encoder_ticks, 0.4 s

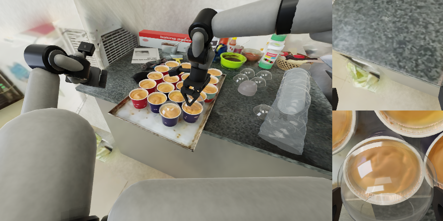R joints -97 23 -85 -84 75 72 -24, 472 -62 112, 1 0 -100, 84 -54 1, 77. L joints -10 37 24 -133 57 89 19, 546 342 151, 73 12 -67, -2 -98 -20, 89. Torso joints 557. Base. Camera 63 58 446, 71 -2 -70, -2 -100 1
948,2314,1082,1095,2902,2862,1771,77,1936,2471,2318,538,2697,3064,2269,89,557,0,0,2048

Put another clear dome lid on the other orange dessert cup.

953,2304,1068,1101,2927,2847,1796,77,1936,2471,2318,538,2697,3064,2269,89,557,0,0,2048
